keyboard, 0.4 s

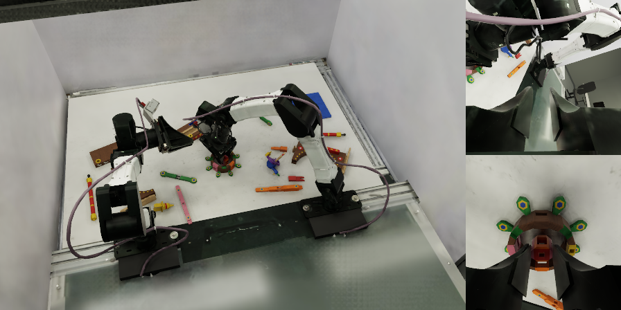R -41 1113 879, -20 97 15, 64 1 77, 30. L -140 905 778, 91 6 41, 25 -88 -41, 24. Camera 1148, 0 78 62, 100 0 0

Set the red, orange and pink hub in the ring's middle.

R> a1 f7 x30 L> x1
